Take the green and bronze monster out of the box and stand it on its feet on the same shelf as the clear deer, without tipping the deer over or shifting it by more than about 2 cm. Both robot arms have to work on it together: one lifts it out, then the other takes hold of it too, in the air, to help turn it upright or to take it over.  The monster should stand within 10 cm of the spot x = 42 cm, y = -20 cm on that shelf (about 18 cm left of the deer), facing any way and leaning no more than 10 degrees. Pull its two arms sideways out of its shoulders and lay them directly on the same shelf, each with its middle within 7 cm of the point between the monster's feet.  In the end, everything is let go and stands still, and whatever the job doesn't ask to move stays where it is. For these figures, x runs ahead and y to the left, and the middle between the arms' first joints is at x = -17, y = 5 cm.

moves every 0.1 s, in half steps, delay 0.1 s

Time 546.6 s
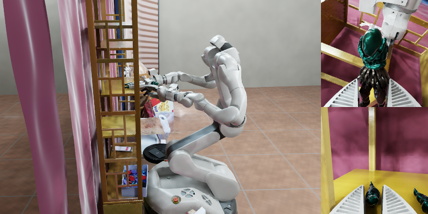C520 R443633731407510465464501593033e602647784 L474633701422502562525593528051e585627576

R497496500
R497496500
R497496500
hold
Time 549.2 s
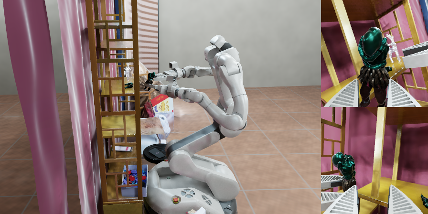C520 R484618732416503446446493584056e641623782 L477628713422499563560530575051e596646595

R531484476502492501500 L504506511518502483490
R531484476500492503500 L503506510516500485490
R522492484502494501500 L504506508511500488490
R508496483 L506508509508502489490
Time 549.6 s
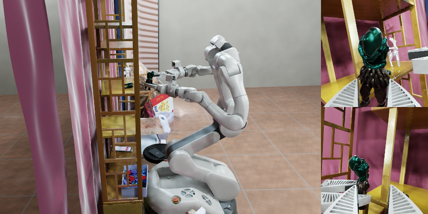C520 R490615728419501442442491581056e644620781 L477627714422499562561517577051e598649599

R500498480 L506506509510502490490
R496502482500498500500 L506502509509502492490
R495500486 L507502508509500492490
R496500489 L505504506506500492490
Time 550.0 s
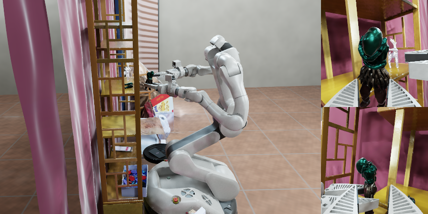C520 R490614724420501440440491580056e643621781 L477627715422499562562509578051e599650602

R497502490 L507504508505502494490
R497502490 L507502508506502495490
R497502490e492496517 L505502506506502495490
R497500490e491496518 L505502506506502495490
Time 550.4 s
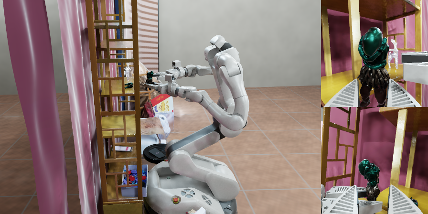C520 R489614722420501440440490580056e642621782 L477627716422500562562504578051e600651603

R500502493 L505502506
L505504504
R500504500 L505504504
R500504503 L505504504
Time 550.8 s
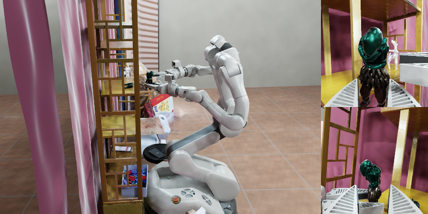C520 R489613721420501440440490580056e642621784 L477627716422500562562502578051e601651604

R502504501 L505502504
R502504501
hold
hold
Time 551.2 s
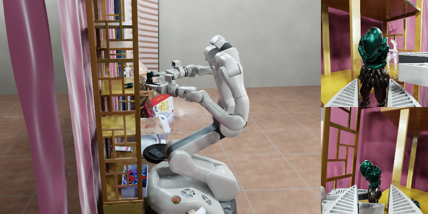C520 R489614721420501440440490580056e641621784 L478627716422500563563501578051e601651604

hold
R481502488502496501500
R467504478
R468498476502496504500
R476496479502496504500
R478498483
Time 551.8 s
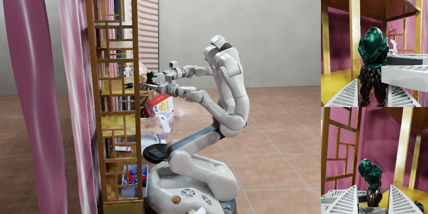C520 R485615718421501438439490578056e635625788 L478627716422500563563501578051e601651604

R479498484502498504500
R482496487
R486496492
R489498494
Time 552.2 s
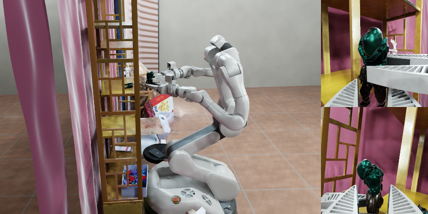C520 R481615715422501438438489578056e630629790 L478627716422500563563501578051e601651604

R489500494
R489498494503498502500e482502514
R489498494e481502516
R489496492
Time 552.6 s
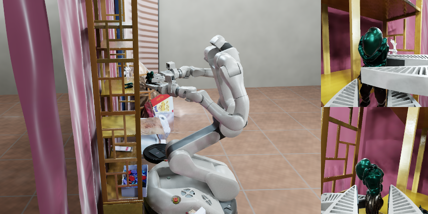C520 R480615714422501437438488577056e627630791 L478627716422500563563501578051e601651604

R492496494
R497498498499500502460
R498498499499500502460
R497494500500500503462
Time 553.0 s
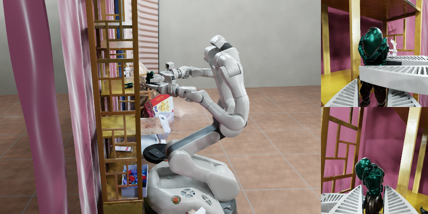C520 R479616713422501437437488577033e625630792 L478627716422500563563501578051e601651604

R496492502500500503473
R497494500500500503473
R499494502500500503473
R498494503
R496494502
R497494500
R499494502
R498494503
R498494503
R499494502
R499494502
R499496502 L499502502500500500532
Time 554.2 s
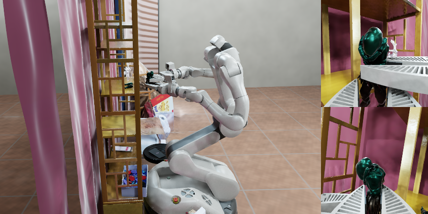C520 R479616713423501437437488577028e625630792 L478627716422500563563501578051e601651604

R499496502 L499502502500500500532
R499496502502500501474 L500502500498500499527
R500496500500500500474 L498502499498500499505
R500498497500500500474
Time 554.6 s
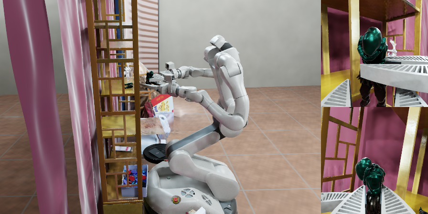C520 R478615713422501437437487577026e625630792 L478627717422500563563501578080e601651604

hold
L497502498
R492498514 L516502482
R483496530 L536502469
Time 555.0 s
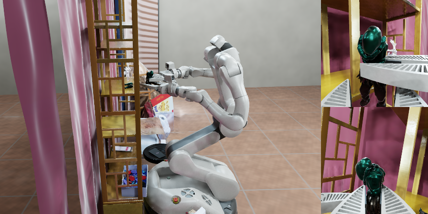C520 R478615714422500437438487577026e625630792 L478627716422500563563501578081e602651603

R476498549498508496490 L551502468
R475498561496512495490 L554504468
R474498568496516495490 L536504482
R476502572495518494490 L517504498
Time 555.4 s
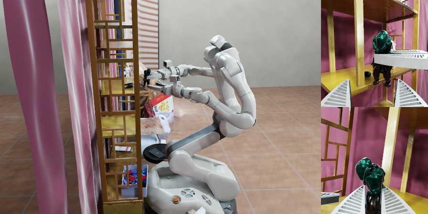C520 R473613724419501441442489581026e624631792 L486627709422500563563502578081e611646598

R480504567494518491490 L504498501
R480506567494520491490 L502496501
R479506569496520492490 L502496501
R479504569496518492490
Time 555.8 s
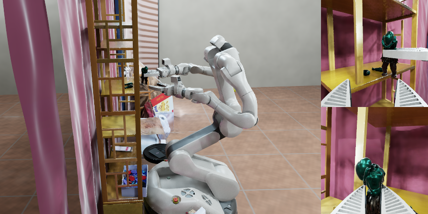C520 R468613738412503453453494588026e625631791 L487628709422501563563501578081e613645597

R462504551495516494490
R442502537495516494490
R444498525496512495490
R443496500
